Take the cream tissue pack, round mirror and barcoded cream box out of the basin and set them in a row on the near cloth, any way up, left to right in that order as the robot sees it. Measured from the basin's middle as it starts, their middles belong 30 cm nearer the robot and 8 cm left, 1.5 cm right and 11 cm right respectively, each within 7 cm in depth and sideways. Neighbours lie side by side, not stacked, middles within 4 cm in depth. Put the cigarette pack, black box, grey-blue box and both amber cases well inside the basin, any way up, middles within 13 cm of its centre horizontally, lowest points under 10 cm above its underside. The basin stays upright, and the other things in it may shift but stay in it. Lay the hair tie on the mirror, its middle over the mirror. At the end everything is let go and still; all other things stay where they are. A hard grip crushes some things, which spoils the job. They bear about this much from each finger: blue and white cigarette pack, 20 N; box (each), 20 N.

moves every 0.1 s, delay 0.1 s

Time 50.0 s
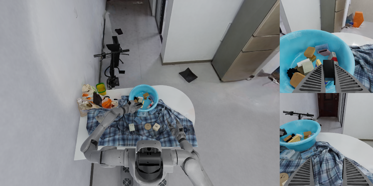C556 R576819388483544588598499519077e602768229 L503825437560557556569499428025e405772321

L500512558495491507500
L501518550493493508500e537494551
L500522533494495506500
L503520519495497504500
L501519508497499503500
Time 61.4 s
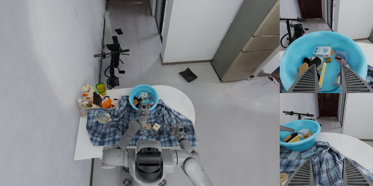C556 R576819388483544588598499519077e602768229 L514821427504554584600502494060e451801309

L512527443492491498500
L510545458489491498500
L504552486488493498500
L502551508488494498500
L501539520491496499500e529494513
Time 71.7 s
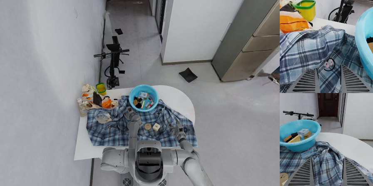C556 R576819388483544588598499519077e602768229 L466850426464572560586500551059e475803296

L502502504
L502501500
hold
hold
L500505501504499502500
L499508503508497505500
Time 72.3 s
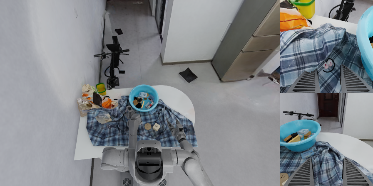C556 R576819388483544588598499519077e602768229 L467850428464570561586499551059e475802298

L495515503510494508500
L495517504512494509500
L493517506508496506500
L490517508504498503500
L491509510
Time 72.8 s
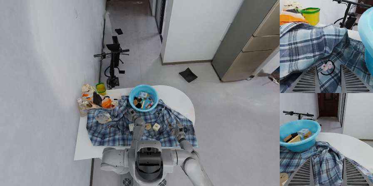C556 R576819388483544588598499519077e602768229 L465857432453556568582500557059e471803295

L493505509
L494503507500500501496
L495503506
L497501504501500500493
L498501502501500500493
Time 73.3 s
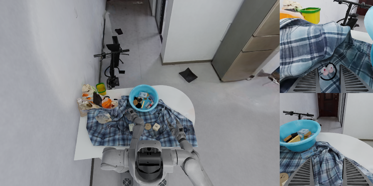C556 R576819388483544588598499519077e602768229 L462859435452555568582500557053e470803297

L499501500500500500493
L499501499500500500493
L499501500500500500493
L499500500500500500493
L500500499500500500493
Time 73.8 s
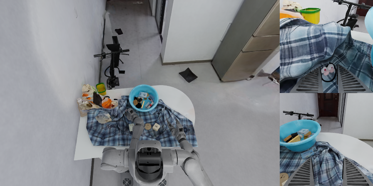C556 R576819388483544588598499519077e602768229 L462859435452555568582500557038e470804298

L500500500500500500493
L500500500500500500493
L500500500500500500493
L500500500500500500493
L500500500500500500495
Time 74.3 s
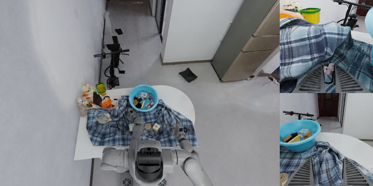C556 R576819388483544588598499519077e602768229 L462859435452555568582500557026e470804298

L500500500500500500495
L500500500500500500495
L501497498500500500507
L503494496
L506491490
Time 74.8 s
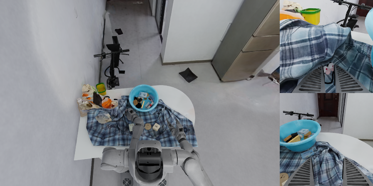C556 R576819388483544588598499519077e602768229 L462858434452555569582500557026e470804296

L508488486
L507487485
L507488485
L504493490
L501498496
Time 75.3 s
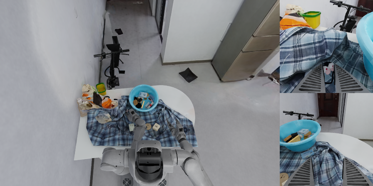C556 R576819388483544588598499519077e602768229 L466852429452555569582499557026e472803292

hold
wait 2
L508496491499501500500
L516492483500503500500
L529492473500509500500
L537494467499515500500
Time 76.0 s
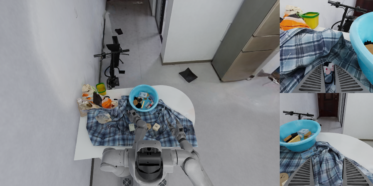C556 R576819388483544588598499519077e602768229 L474848423457555572585499552026e471803285

L540497465498519501500
L540499465499520501500e480497459
L541500465499522501500e475496462
L543502464498524500500
L543503465499524501500
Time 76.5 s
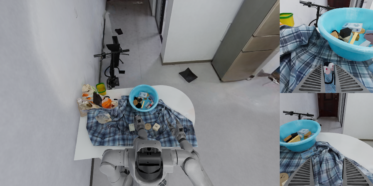C556 R576819388483544588598499519077e602768229 L497846407487556582599499516026e461802269

L546505466499524501500
L546510466499521501500
L545512468499519501500
L533516477500512500500
L519519486500507500500e494498497
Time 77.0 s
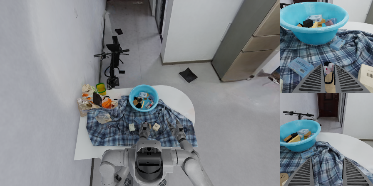C556 R576819388483544588598499519077e602768229 L520850392515557581598500482026e448800263

L509520492500503500500
L503517497
L500509500500500500530
L499503501500500500530
L500500501500500500517
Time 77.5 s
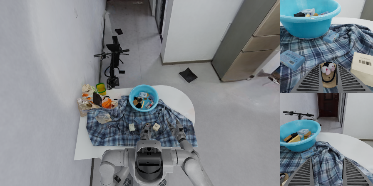C556 R576819388483544588598499519077e602768229 L522857390517557581598500480053e446800263

hold
hold
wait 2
L498489494
L497477488
L491464485502499500500
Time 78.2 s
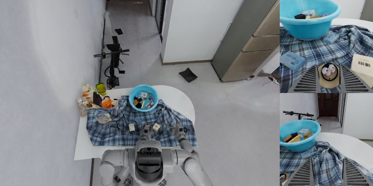C556 R576819388483544588598499519077e602768229 L522852388517557581598499480055e446799260

L486457484503497500500
L482450482504495500500
L480445481505494499500
L483455484504496499500
L487466487502498499500
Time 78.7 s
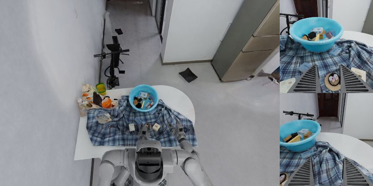C556 R576819388483544588598499519077e602768229 L514827381512550586599500487055e443795251

L492483492e500494489
L496495496e503497493
L500500498
hold
hold
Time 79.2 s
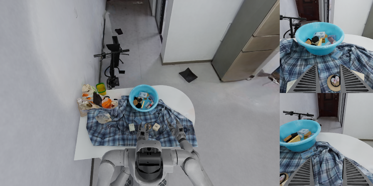C556 R576819388483544588598499519077e602768229 L512823379511549586599500487055e443792248

hold
hold
hold
hold
hold
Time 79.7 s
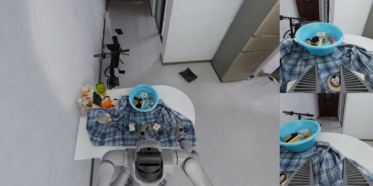C556 R576819388483544588598499519077e602768229 L512823379511549586599500487055e443792248

hold
hold
hold
hold
hold
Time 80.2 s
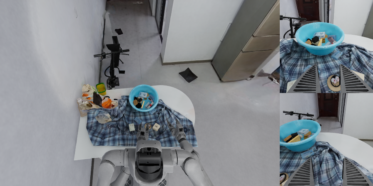C556 R576819388483544588598499519077e602768229 L512823379511549586599500487055e443792248

hold
hold
hold
hold
hold
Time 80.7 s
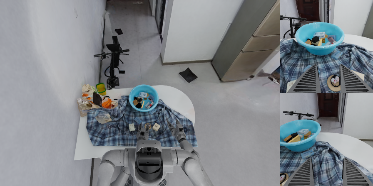C556 R576819388483544588598499519077e602768229 L512823379511549586599500487055e443792248

done
